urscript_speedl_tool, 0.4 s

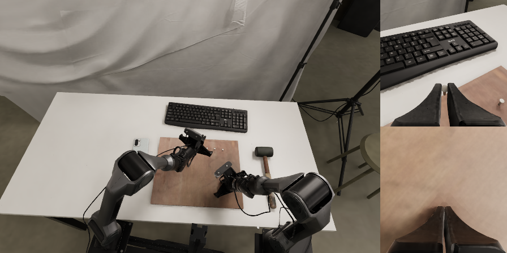R 157 925 324, -27 89 36, 79 -1 61, 0. L 68 852 510, 51 41 75, 83 -1 -56, 6. Camera 946, 1 83 56, 100 -1 0

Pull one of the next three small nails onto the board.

speedl(in_tool([0.000, 0.002, 0.001, -0.01, 0.00, 0.01]), a=5) # right
rq_move(255) # right
speedl(in_tool([-0.005, 0.002, 0.006, -0.01, -0.01, 0.00]), a=5) # left
rq_move(255) # left
